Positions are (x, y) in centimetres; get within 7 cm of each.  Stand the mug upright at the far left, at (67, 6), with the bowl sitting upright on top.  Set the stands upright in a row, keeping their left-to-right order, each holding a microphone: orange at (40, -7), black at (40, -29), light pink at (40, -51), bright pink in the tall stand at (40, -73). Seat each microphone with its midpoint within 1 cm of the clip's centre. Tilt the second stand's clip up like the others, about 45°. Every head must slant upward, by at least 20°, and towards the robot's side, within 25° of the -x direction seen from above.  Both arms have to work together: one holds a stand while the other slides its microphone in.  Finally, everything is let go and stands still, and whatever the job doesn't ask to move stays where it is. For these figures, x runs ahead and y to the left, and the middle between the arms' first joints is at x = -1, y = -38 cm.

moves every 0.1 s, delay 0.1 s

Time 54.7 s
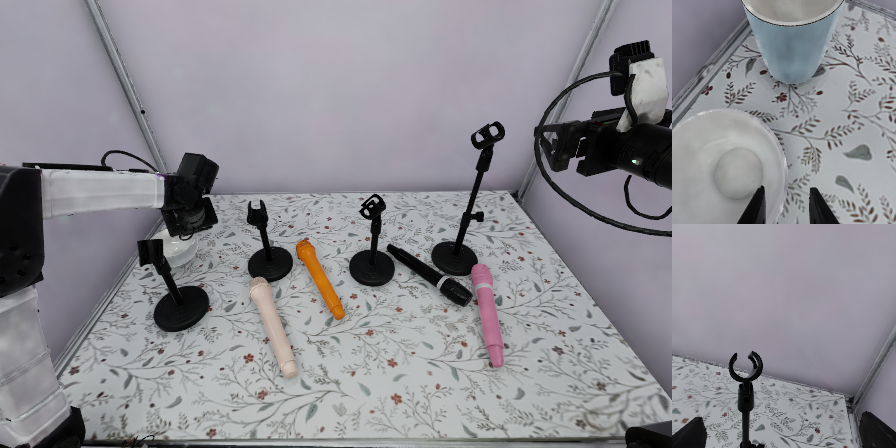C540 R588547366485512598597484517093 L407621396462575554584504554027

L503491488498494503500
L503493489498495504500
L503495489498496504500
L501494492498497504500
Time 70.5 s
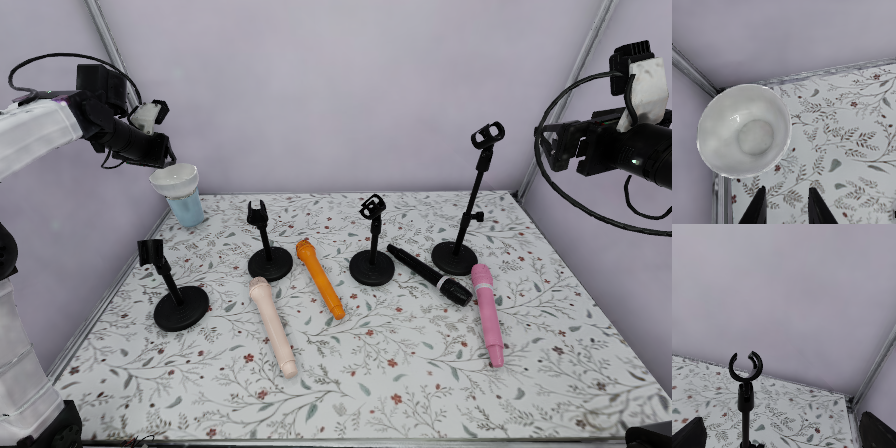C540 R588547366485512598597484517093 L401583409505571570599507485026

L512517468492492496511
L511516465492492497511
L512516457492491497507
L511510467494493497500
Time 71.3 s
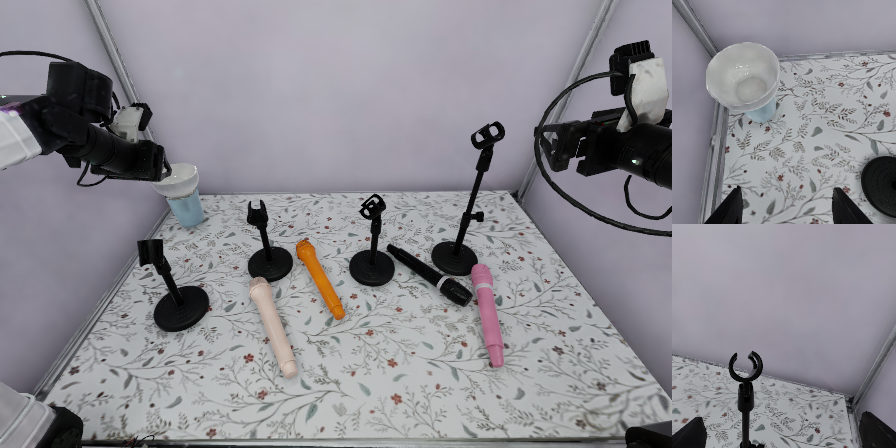C540 R588547366485512598597484517093 L406578386499571571600504496054

L508517464492492498516
L506519462492491498516
L507522456491490498510
L506521464491491498500
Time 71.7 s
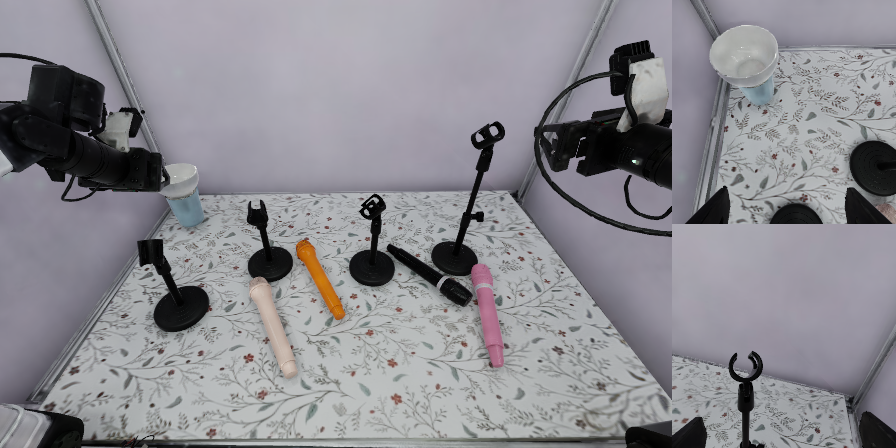C540 R588547366485512598597484517093 L408576375497570571600503501070

L506518464492491499500
L505520463491491499500
L506523458491491499500
L506521454493490498500
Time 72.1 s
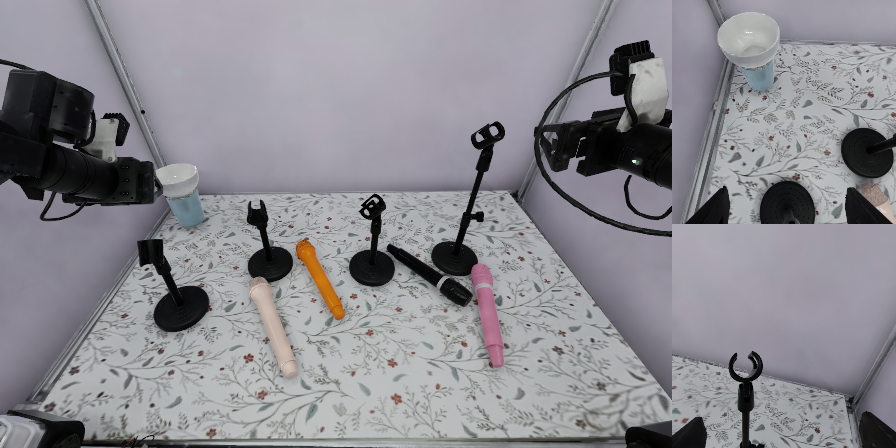C540 R588547366485512598597484517093 L411574363495569573600501506070

L505520454495489498500
L503521468494490499500
L501530476493490500500
L500538483492491501500
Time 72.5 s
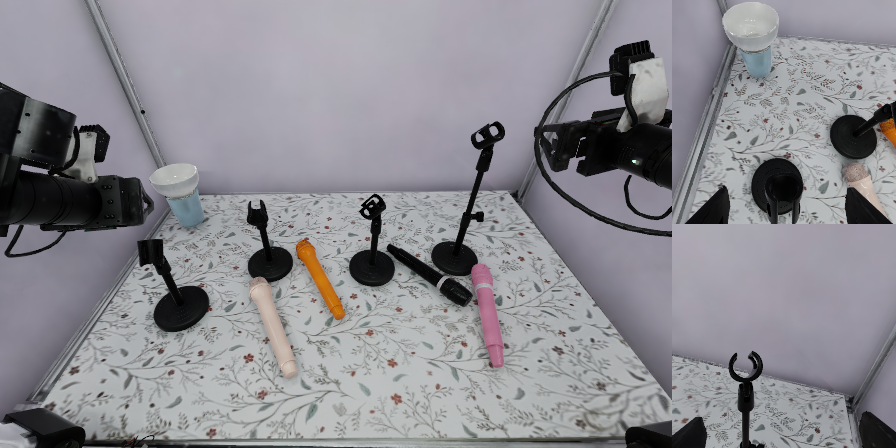C540 R588547366485512598597484517093 L414572349494565576599496511070

L502543485491492502500
L502537489492493501500
L502531494494494501500
L501531498494494502500
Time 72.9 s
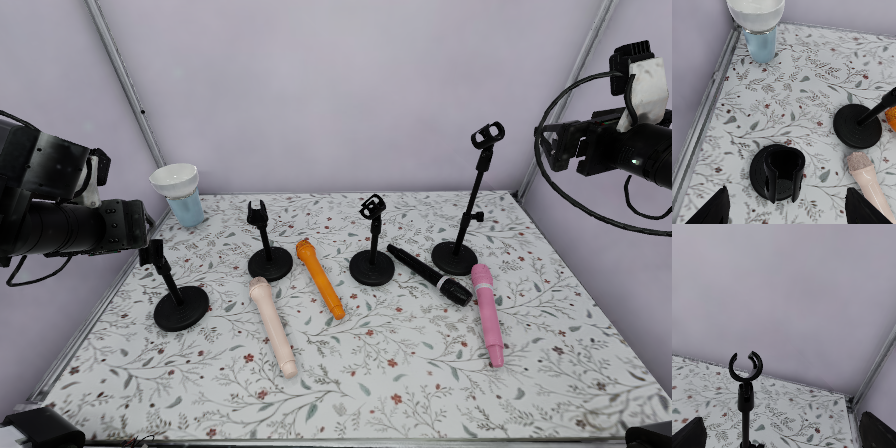C540 R588547366485512598597484517093 L414579344493567574599495514070

L503529499494495502500
L503523502495496502500
L502521502495496502500
L501521502494497503500
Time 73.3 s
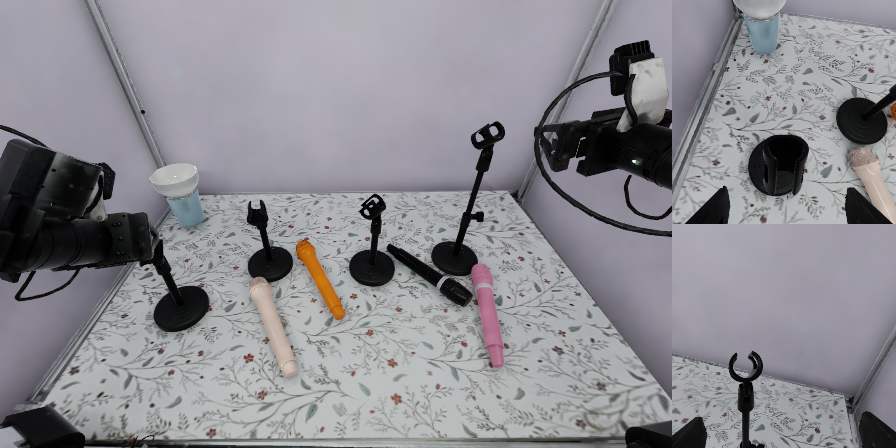C540 R588547366485512598597484517093 L415584343492567573599495516070

L502523500494497503500
L502523500493497503500
L502521500494497503500
L501518502494497503500
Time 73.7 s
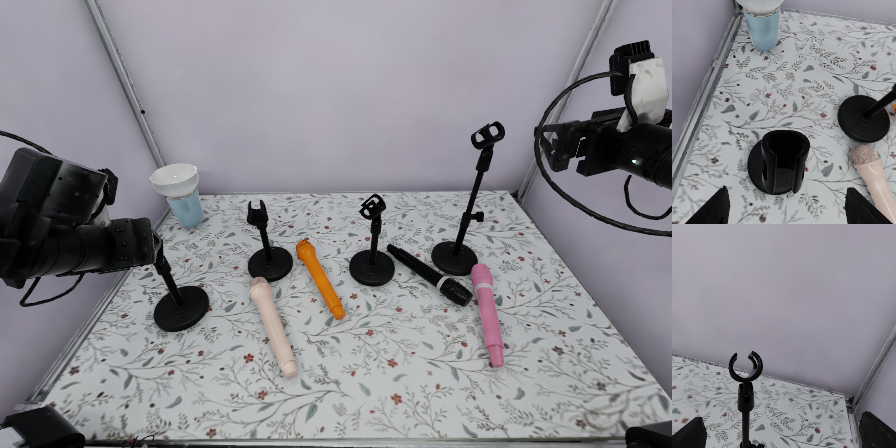C540 R588547366485512598597484517093 L415586342491568573599495516070

L500516502494497503500
L500516502494498503500
L500516502494498503500
L500516502494498503500
L500515502494498503500
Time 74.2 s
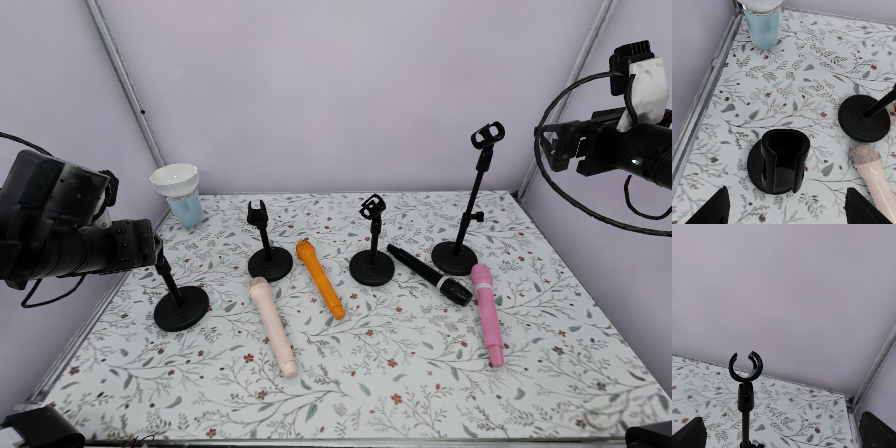C540 R588547366485512598597484517093 L415587342491568572598496517070

L500512501495498503500
L500507499497499502500
L499502498
L498501498
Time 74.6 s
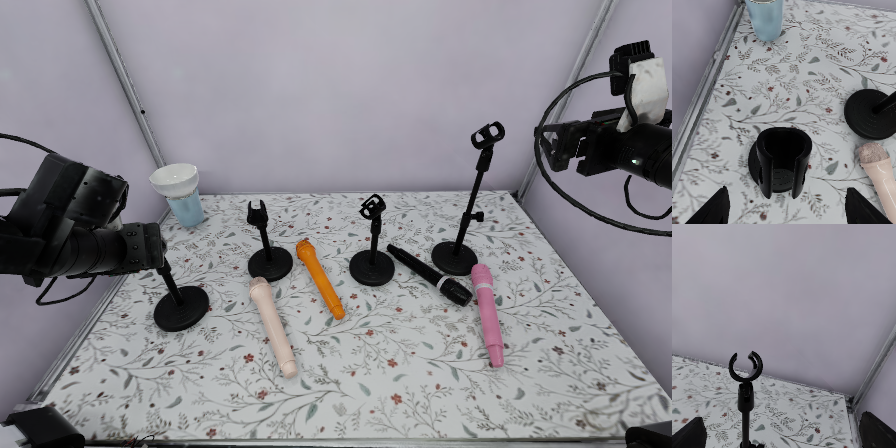C540 R588547366485512598597484517093 L416590343488571570598498518070

L498502498
L499501498
hold
hold
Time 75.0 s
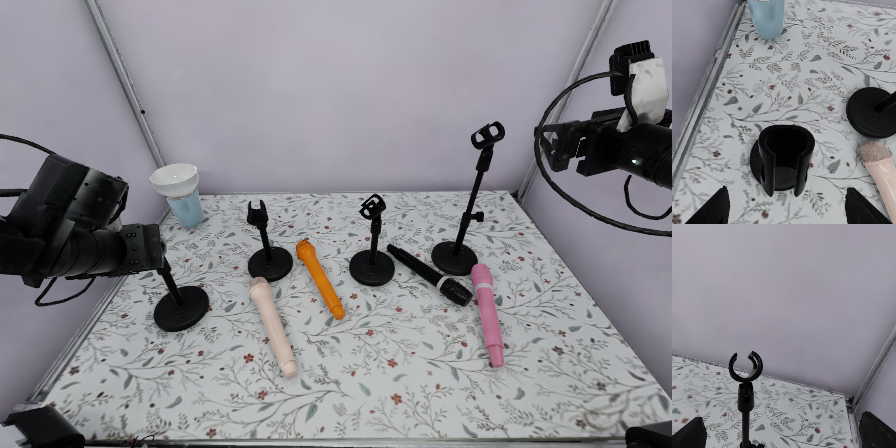C540 R588547366485512598597484517093 L415590343488571569598499518070

hold
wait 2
L501503509502503499500
L502506516503505498500
L503506516503505498500
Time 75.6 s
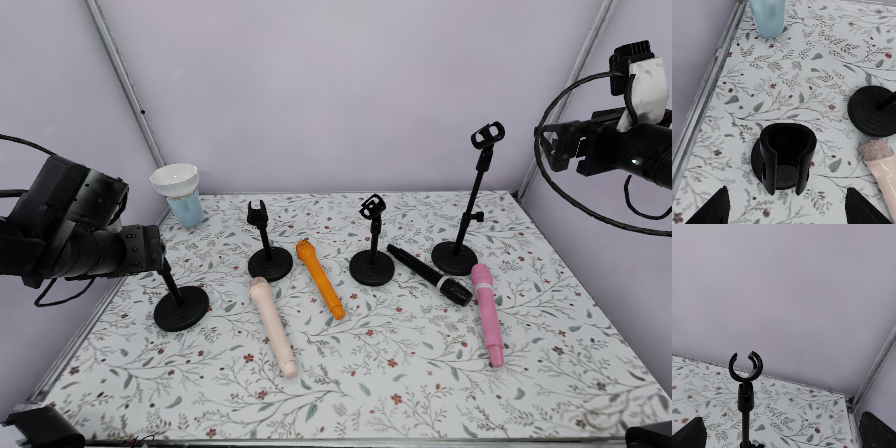C540 R588547366485512598597484517093 L415591343487571569598500518070

L504506517503505498500
L506505517503505498500
L504508516502504498500
L503508514501504498500
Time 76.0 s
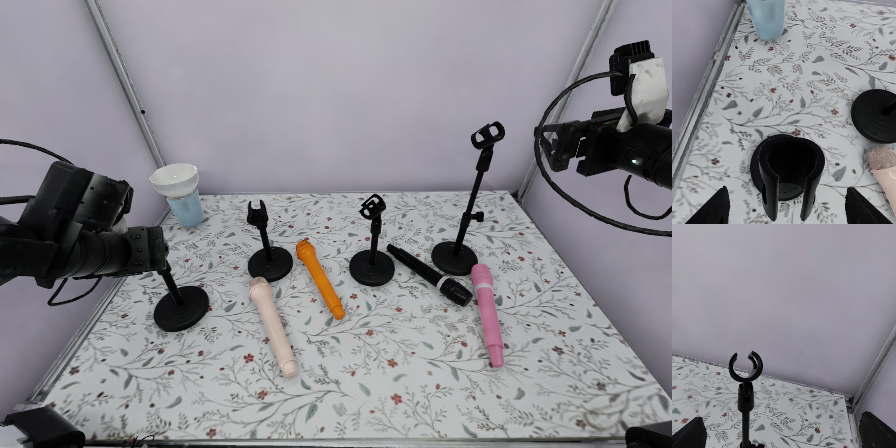C540 R588547366485512598597484517093 L414594346488571570598500518070

L504506512501504498500
L505505512501504498500
L505504510501503498500
L504505509501503498500
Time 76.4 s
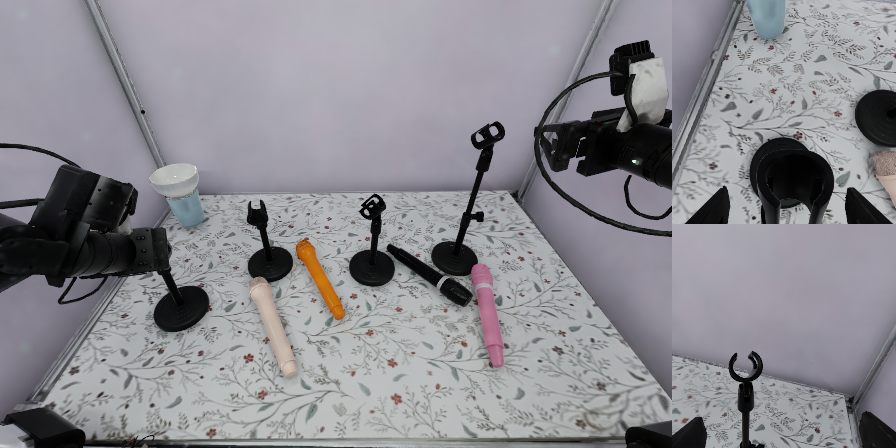C540 R588547366485512598597484517093 L413596348488571569598500518070

L503506508501503499500
L503504507501503499500
L504502506501503498500
L504500506501503498500
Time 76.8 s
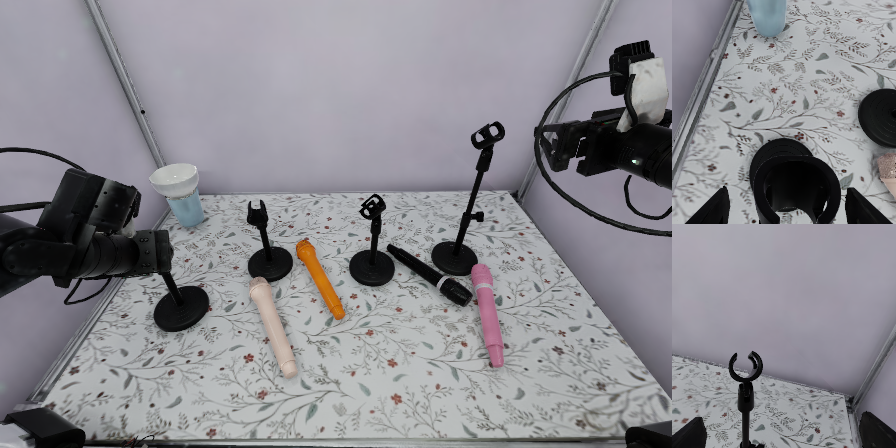C540 R588547366485512598597484517093 L413598349487572569598501518070

L504499505501503498500
L504500505501503498500
L504500505501503498500
L504500504501502498500
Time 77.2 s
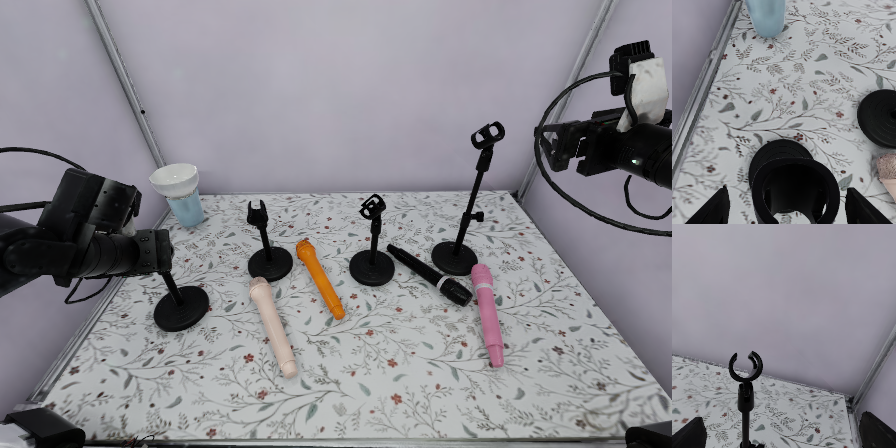C540 R588547366485512598597484517093 L413598349488571569599500517070

L503500503
L502500501
hold
hold
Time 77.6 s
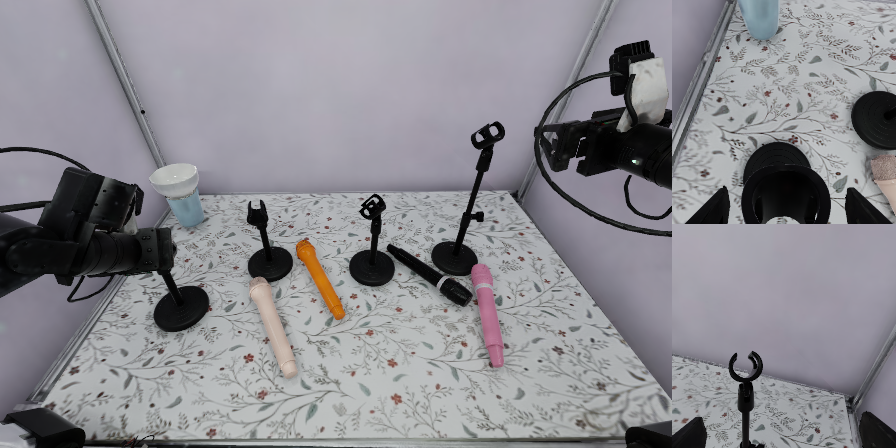C540 R588547366485512598597484517093 L414598350490571570599498515070

hold
hold
L499500500500500501494
L499500500500500501494
L499500500500500500488
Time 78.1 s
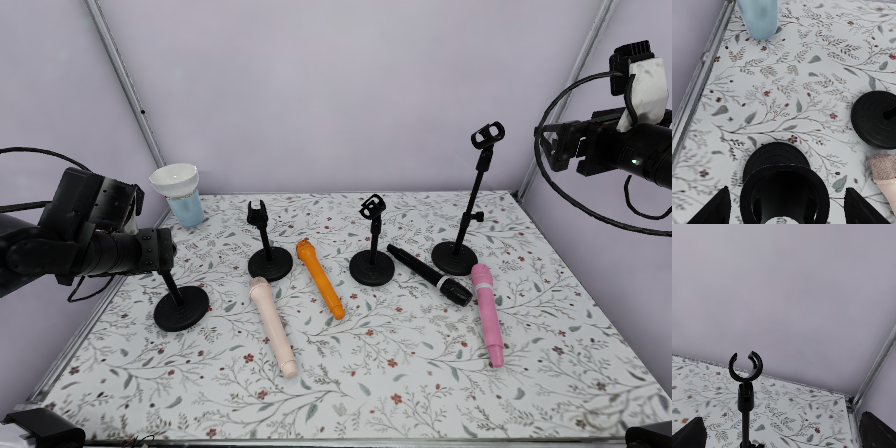C540 R588547366485512598597484517093 L414598350491571570599498515067

L499500500500500500488
L499500500500500500488
L500499500500500500488
L500499500500500500488
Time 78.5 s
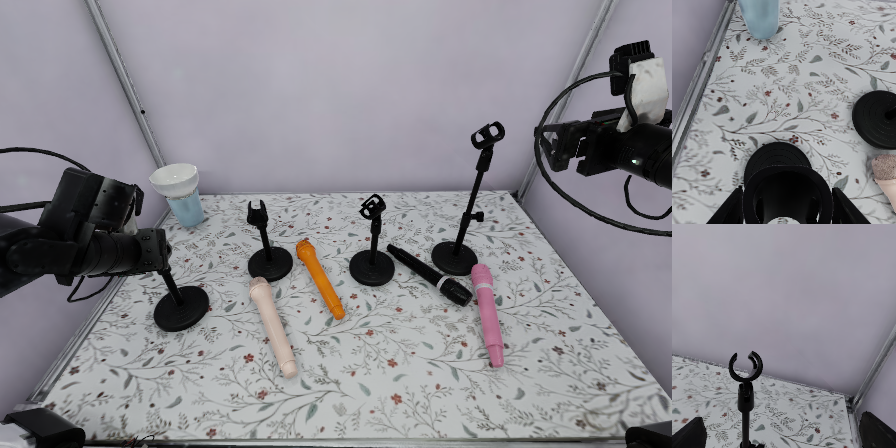C540 R588547366485512598597484517093 L414598350490571570599499515050

L501499500500500500488
L500499500500500500488
L500499500500500500488
L501499500500500500488
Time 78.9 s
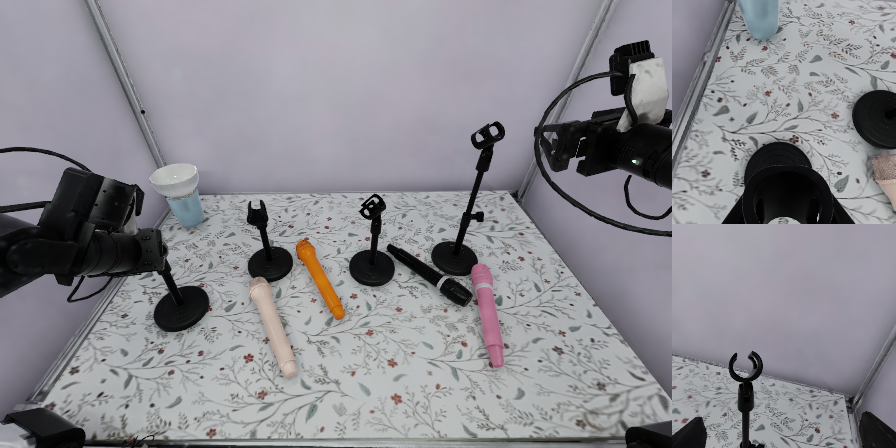C540 R588547366485512598597484517093 L414598350490571570599499515039

L501499500500499499494
L501499500500499499494
L500493497499499500494
L498487494497499500504
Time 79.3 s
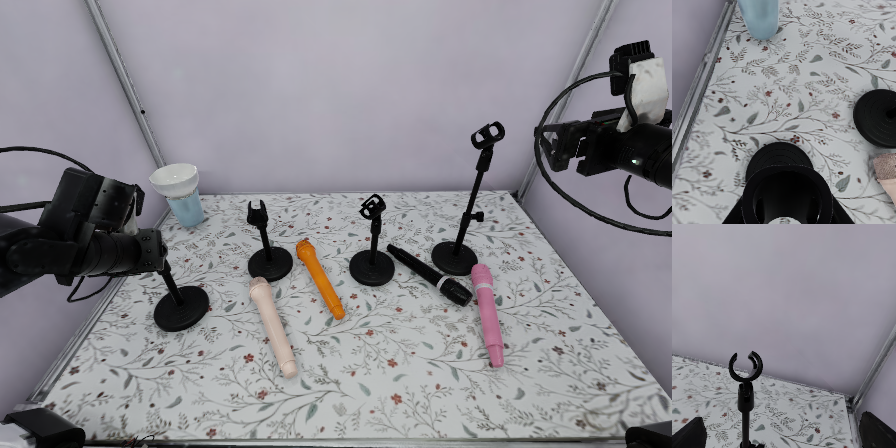C540 R588547366485512598597484517093 L414598350490571570599500514039

L498474495
L499462497
L505455501502505499500
L510453503506509498500
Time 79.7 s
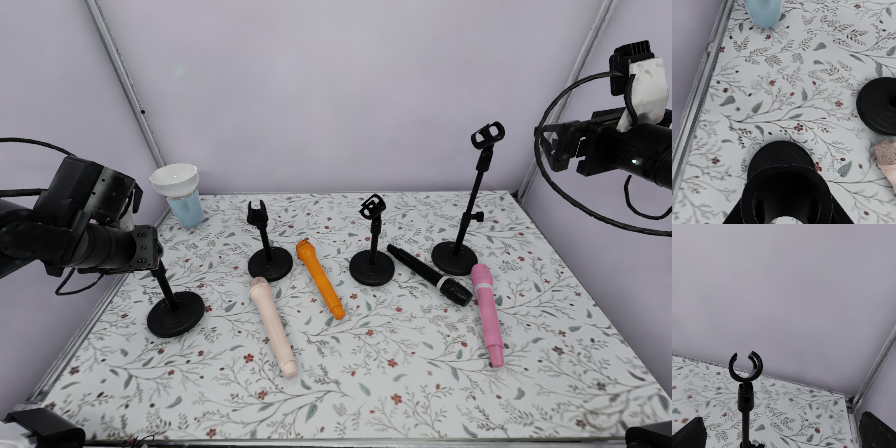C540 R588547366485512598597484517093 L413595348489576564599502514039

L515458501507516498500
L518464498506521498500
L521467494507525499500
L523466491508528498500
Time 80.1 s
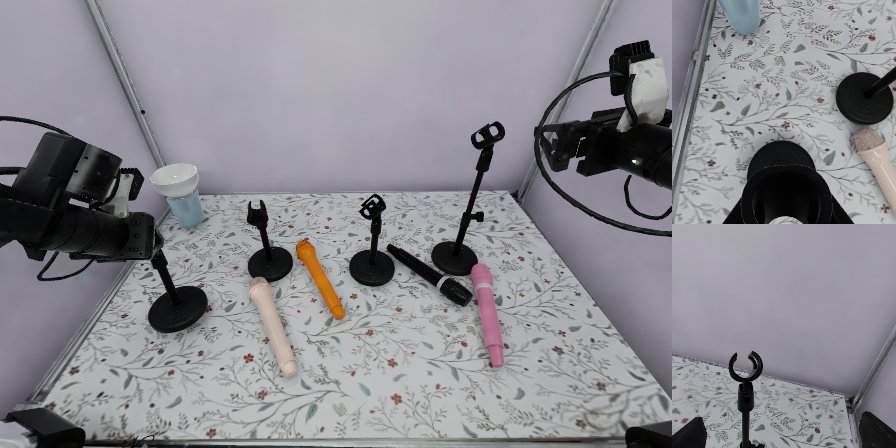C540 R588547366485512598597484517093 L417590347499578563600500502039

L525465488510530498500
L527465487511531497500
L528466486511531497500
L529467485511532497500
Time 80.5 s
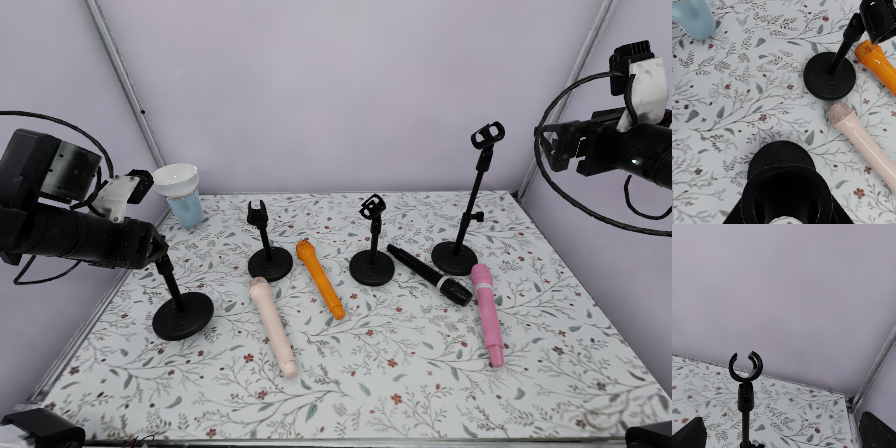C540 R588547366485512598597484517093 L424587341518578560597498474039

L530468484511532496500
L531467483511532496500
L533465483511532495500
L534463483511532495500
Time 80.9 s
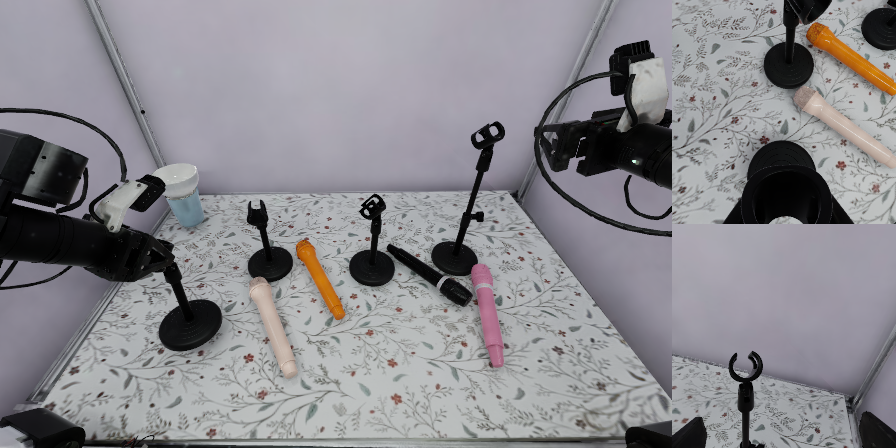C540 R588547366485512598597484517093 L430586335533578552587496450039

L536463483511532494500
L539464483511533494500
L541466483510534494500
L542467485509534494500
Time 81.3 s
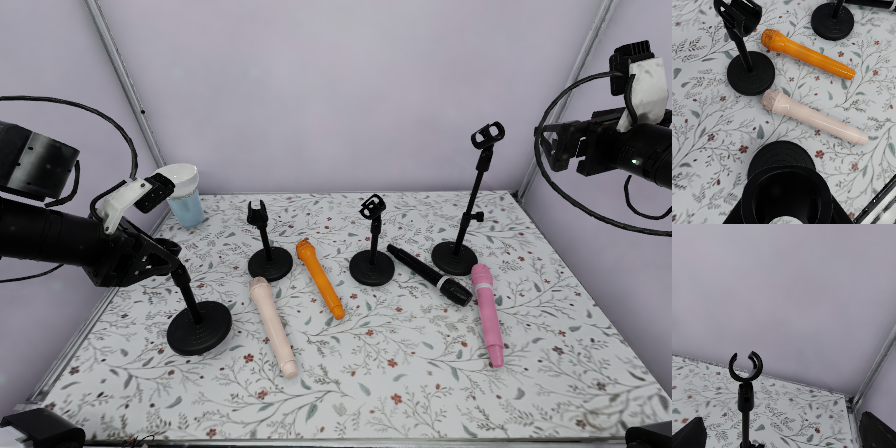C540 R588547366485512598597484517093 L436582331545577545574496432039

L542468486508534494500
L542468487508534493500
L544469487508535493500
L544471487508535493500
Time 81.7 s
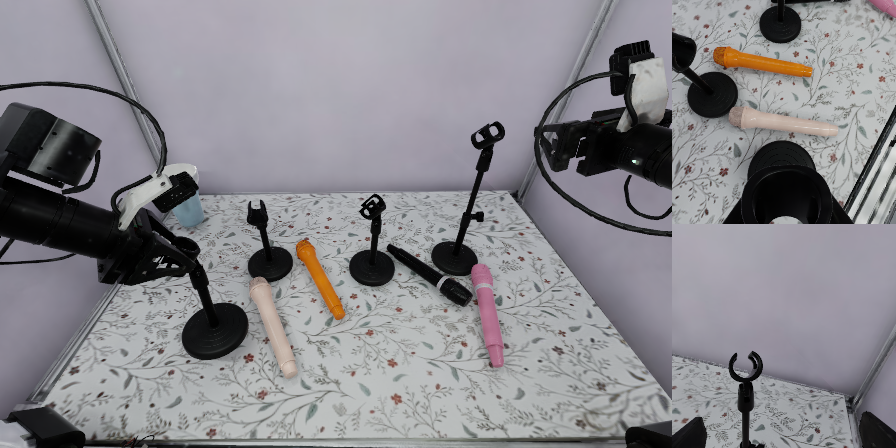C540 R588547366485512598597484517093 L446579328556577531553495415039

L546472487508535492500
L546474487507535492500
L547475487506535491500
L547476487505535491500
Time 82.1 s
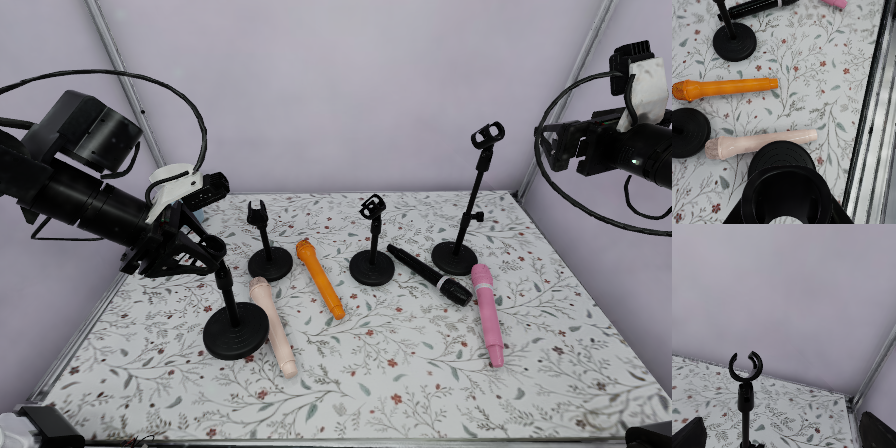C540 R588547366485512598597484517093 L457578326562577514527495404039

L548477486504534490500
L548477484504534490500
L547478482503535490500
L547479480502535490500
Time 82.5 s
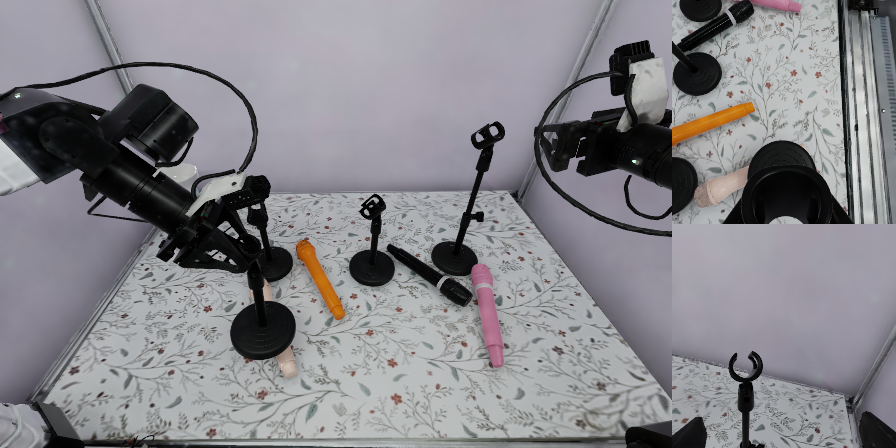C540 R588547366485512598597484517093 L469578326563577496500495400039

L545482478501535490500
L543484475500534490500
L539487472499534490500
L537489470498534490500
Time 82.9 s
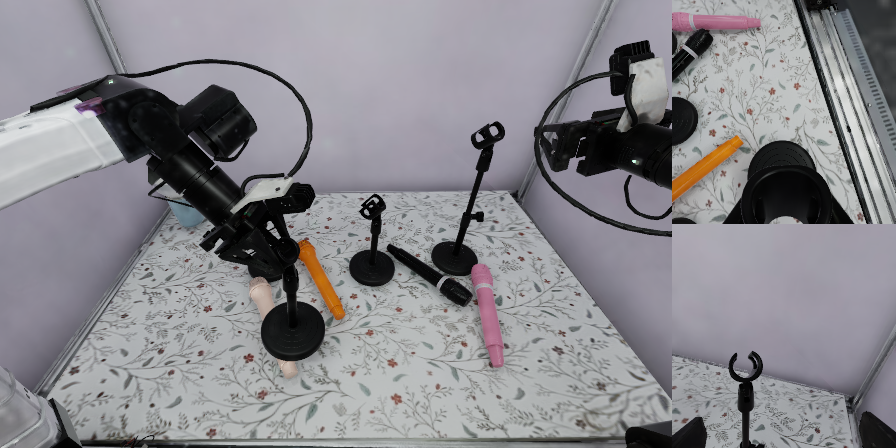C540 R588547366485512598597484517093 L483579324560577479472496404039

L533491470498532490500
L530493470498530490500
L525495470497527490500
L522496471497524490500
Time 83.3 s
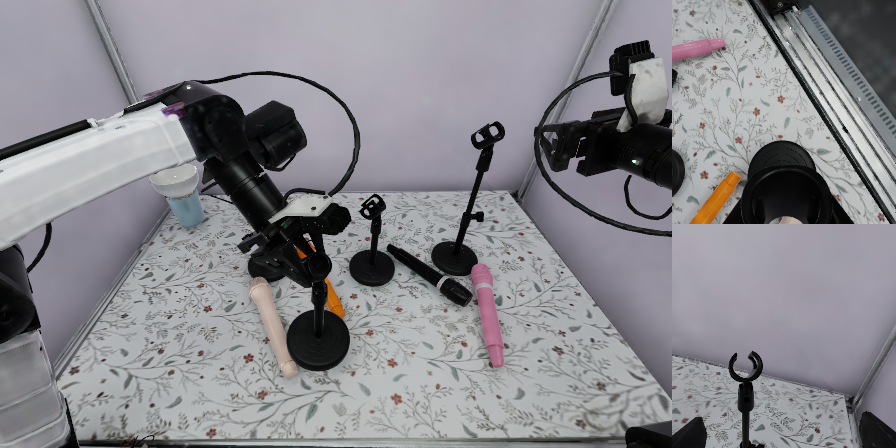C540 R588547366485512598597484517093 L493583321552578465447497415039

L519501475496519489500
L517505478496515489500
L512508481496511489500
L510509484495508490500
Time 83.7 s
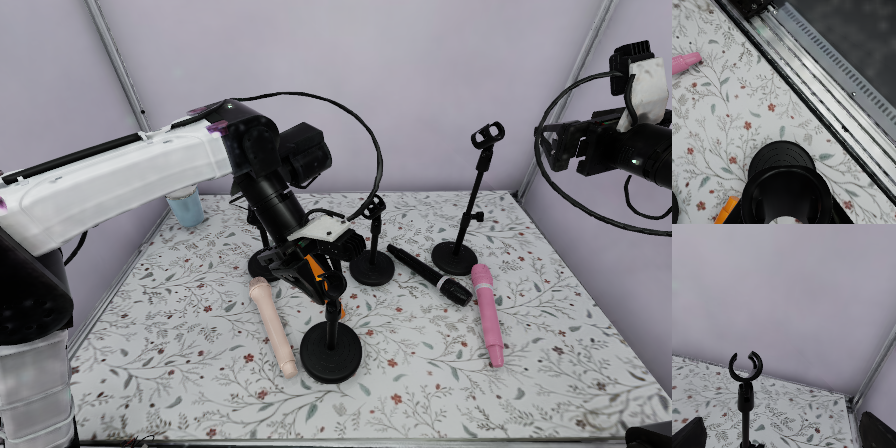C540 R588547366485512598597484517093 L497589318547577458435498424039

L508505485495506490500
L508497486496505490500
L507492486496505489500
L506490485496505490500
